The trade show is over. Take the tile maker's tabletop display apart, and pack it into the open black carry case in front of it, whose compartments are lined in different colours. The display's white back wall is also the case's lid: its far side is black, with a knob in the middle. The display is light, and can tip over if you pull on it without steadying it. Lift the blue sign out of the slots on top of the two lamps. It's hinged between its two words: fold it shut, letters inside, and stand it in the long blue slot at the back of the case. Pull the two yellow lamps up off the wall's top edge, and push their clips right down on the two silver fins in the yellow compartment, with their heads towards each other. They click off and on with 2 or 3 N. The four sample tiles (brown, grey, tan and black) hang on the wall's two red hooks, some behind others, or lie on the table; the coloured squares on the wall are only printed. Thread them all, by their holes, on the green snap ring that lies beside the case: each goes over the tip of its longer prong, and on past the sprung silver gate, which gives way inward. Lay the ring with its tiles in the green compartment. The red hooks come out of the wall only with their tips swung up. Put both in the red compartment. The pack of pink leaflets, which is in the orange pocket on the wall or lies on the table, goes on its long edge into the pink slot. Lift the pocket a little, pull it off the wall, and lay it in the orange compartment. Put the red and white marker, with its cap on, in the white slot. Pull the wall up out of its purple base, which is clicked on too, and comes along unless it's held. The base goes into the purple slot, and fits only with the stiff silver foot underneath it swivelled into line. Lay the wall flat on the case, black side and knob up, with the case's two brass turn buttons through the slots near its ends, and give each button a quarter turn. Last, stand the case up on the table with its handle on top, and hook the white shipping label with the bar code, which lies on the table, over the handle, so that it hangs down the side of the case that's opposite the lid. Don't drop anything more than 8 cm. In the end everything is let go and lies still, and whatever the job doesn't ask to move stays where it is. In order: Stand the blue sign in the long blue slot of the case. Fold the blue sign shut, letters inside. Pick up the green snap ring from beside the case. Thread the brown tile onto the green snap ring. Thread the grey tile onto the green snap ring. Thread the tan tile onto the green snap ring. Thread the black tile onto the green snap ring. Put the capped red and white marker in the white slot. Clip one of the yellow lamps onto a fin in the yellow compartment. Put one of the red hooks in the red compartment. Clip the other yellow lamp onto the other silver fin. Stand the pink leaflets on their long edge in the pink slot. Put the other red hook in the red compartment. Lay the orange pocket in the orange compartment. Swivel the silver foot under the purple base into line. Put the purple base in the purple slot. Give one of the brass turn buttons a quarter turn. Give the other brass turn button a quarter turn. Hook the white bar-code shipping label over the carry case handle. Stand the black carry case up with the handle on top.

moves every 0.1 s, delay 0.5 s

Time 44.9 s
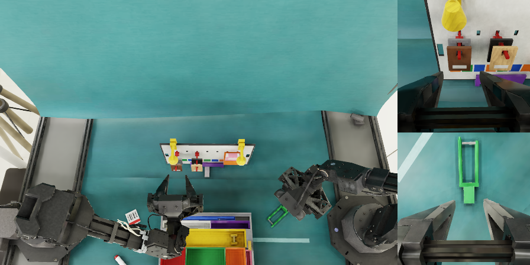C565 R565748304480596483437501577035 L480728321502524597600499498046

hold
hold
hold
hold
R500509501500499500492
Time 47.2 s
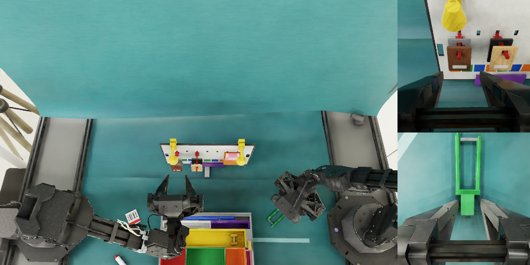C565 R564758304481597483434500575028 L480728321502524597600499498046

hold
hold
hold
hold
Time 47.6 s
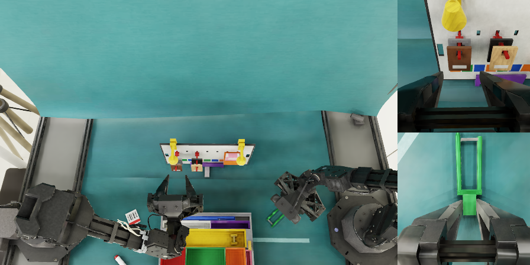C565 R564758304480597483434500575015 L480728321502524597600499498046

R500485500
R500471500
R494461501502495505490
R486458503504490510490
R481461504505487513490
R479464505505486514490
R478467504505485515490
R478467504505485516490
R478467503505486516490
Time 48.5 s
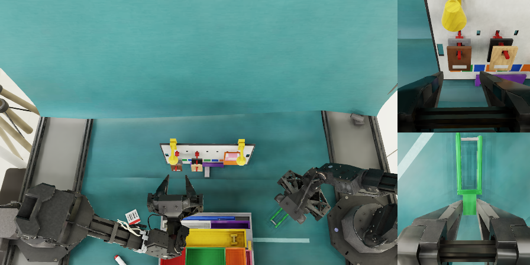C565 R564748303478596483430497571015 L480728321502524597600499498046

R477466504505486516490
R477466503505486516490
R478466503504486516490
R478466503504486515490
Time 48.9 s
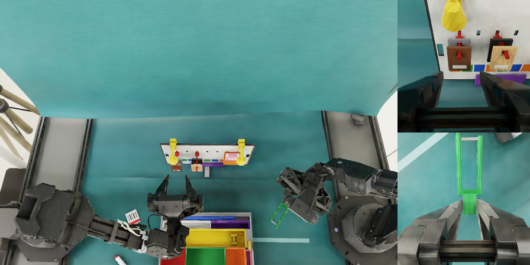C565 R559738303466592482418481554015 L480728321502524597600499498046

R478465504504486515490
R478465503505486516490
R478465503504486516490
R478465503504486516490
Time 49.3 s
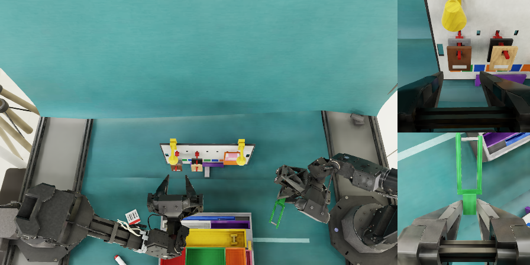C565 R553729303454587479414463535015 L480728321502524597600499498046

R478465502504485516490
R484475503502491511490
R490485503500497505490
R494490503
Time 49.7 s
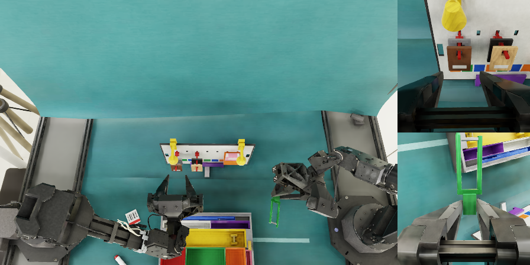C565 R547719303445579474417447515015 L480728321502524597600499498046

R495493503
R495493503
R495493503
R496495502
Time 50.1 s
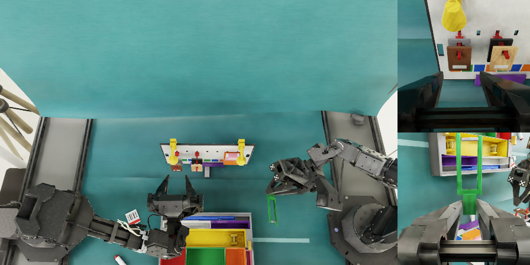C565 R543712303439573469423437502015 L480728321502524597600499498046

R498497501
R499498501
hold
hold
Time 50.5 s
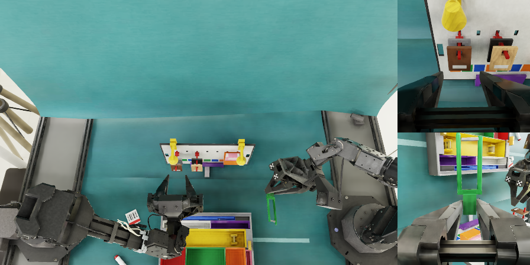C565 R542711304439573469423436502015 L480728321502524597600499498046

hold
hold
L499501506
L498502513
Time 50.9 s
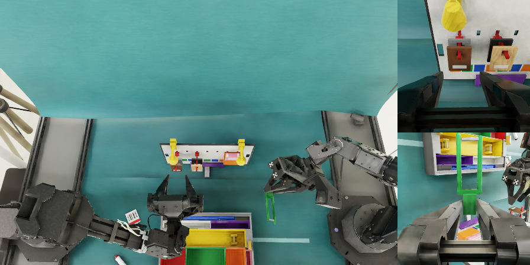C565 R542710304438572469424436503015 L481729321502525597600499498046

L498502518
L497502521
L498501516
L499499511
L499499505
L499498503
L500498502
L500498502
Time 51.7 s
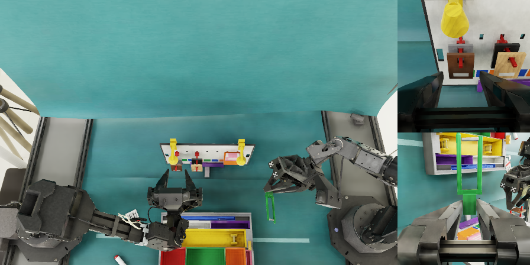C565 R542710304438572469424436503015 L480730327501525597600500499046

L499498502500500500475
L499498502500500500475
L500497501500500499485
L500497501500500499492
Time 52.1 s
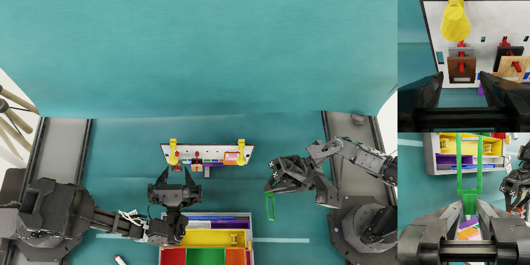C565 R542710304438572469424436503015 L480730328502525597600500498046

L500498500500500499492
L500499500500500500492
hold
hold
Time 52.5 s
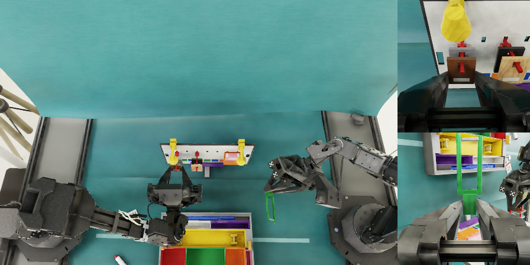C565 R542710304438572469424436503015 L480730328502524597600500498030

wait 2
L500498494
L500497489
L500496482
L501496476
L504496468
L505495462
R489492500 L513493459500501499490
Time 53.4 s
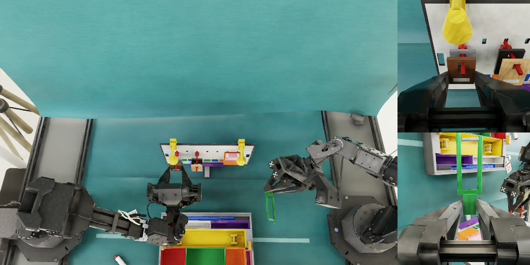C565 R542710304438572469424436503015 L479729328501524597600500499030

R478484500 L519493459501501499490
R471478499500499501490 L523494461501500499490
R479485497 L517498473
R476491498 L517498472501500500490
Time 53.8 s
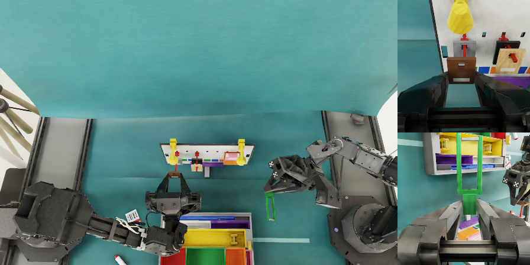C565 R542710304438572469424436503015 L479728319501524597600499499030

R469494500501500501490 L520496469501500499490
R463494499 L523495463502501499490
R473495498 L517497470
R473498498 L517497471
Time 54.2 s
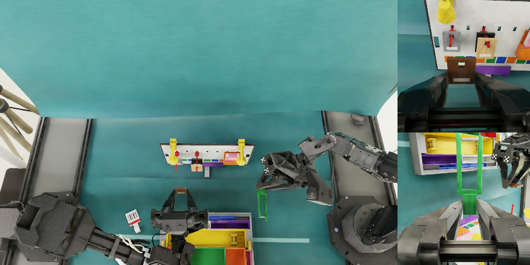C565 R534705304437571469424435505015 L485724307502524597600496499030

R468499499 L520496469501500499490
R462501499502499502490 L524495464
R473499498502499502490 L517497470
R478505497 L516496472501501499490
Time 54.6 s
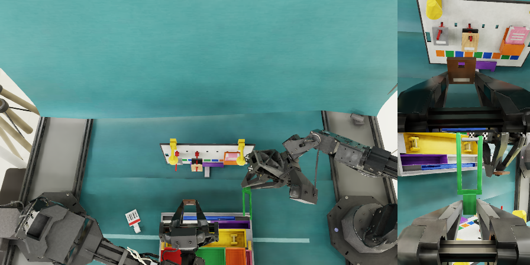C565 R524703305437571469424435505015 L492722298502522597600494499030

R479510498 L516496474
R479512498 L516497474502501499490
R482508497 L514497475
R485506497501498502490 L512498478
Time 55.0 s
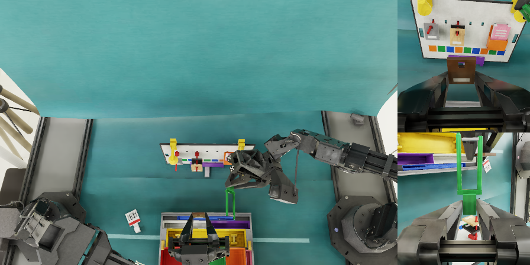C565 R514705305437571470424435505015 L498719289502522598600493500030

R488504497501498502490 L510498482
R492501497 L508499491500501499490
R496497496 L507500497
R498495496 L506500502
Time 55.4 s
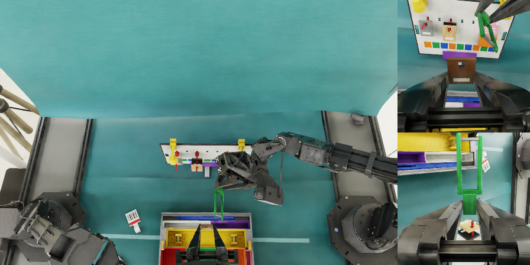C565 R508709306437571470424435506015 L503718282501520598600492500030

R498496496 L506500504
R498495496 L506500506
R498496496 L506500506501501500490
R499496497 L505500503
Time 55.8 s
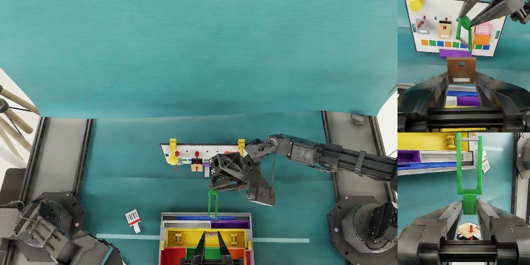C565 R505712306437571469424435506015 L505717279502520598600491500030

R499496498 L503500500
R500496500 L502500499
R500496500 L502501499
R500497500 L502501499
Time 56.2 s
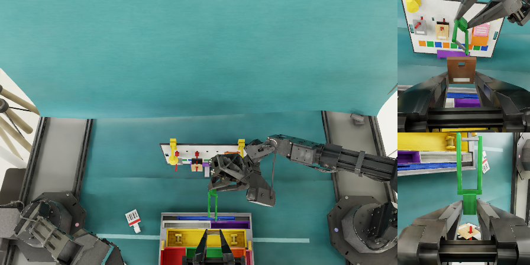C565 R505711305437571469424435505015 L506716281502520598600491500030

R500498500 L502501499
L501501499
hold
hold
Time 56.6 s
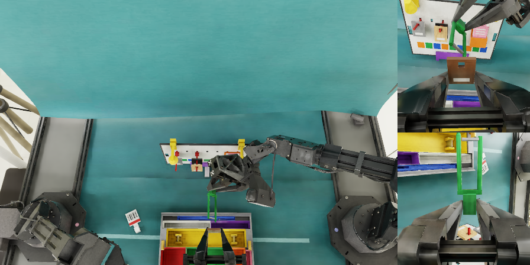C565 R505711305437571469425434504015 L507716282503519598600490499030

hold
L501501504
L502502508
L502502510
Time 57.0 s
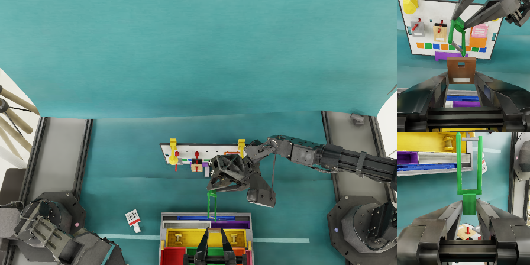C565 R505710305436571469425434504015 L507716282503519598600491499030

L500501508
L499501506
L499501504
L499500502
L499500502
L499500502
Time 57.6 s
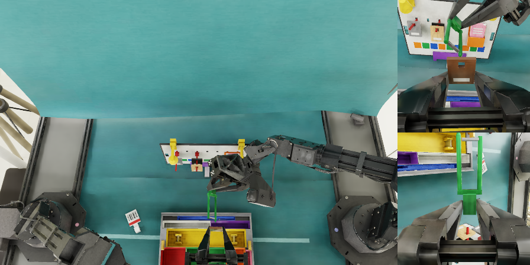C565 R505710305436571469425434504015 L508717283504519598600491498030

L499500505
L499499508500498500490
L500497507
L500496508500498499490
L500496508500498499490
